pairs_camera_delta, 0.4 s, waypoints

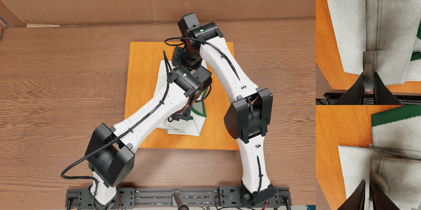R 79 -140 851, -27 22 94, 94 26 21, 11. L 41 31 776, -14 30 94, 96 28 6, 11. Camera 888, -4 -33 -94

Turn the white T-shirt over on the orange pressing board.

R: position x=+0 y=-4 z=-4 rotation rx=+0.8 ry=-0.2 rz=+0.1 grip=-11 | L: position x=+0 y=+2 z=+3 rotation rx=-0.4 ry=-0.3 rz=+0.2 grip=-11
